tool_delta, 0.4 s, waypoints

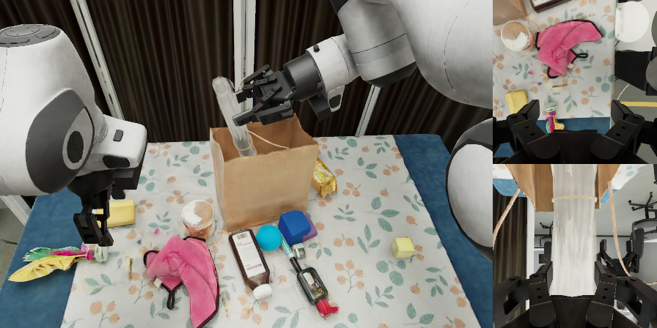R -17 463 531, -91 34 -25, 26 -3 -97, 48. L -224 529 334, 0 100 -3, 1 -3 -100, 85. Camera 818, 0 76 65, 100 0 0

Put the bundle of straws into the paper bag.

R500493504504499498527
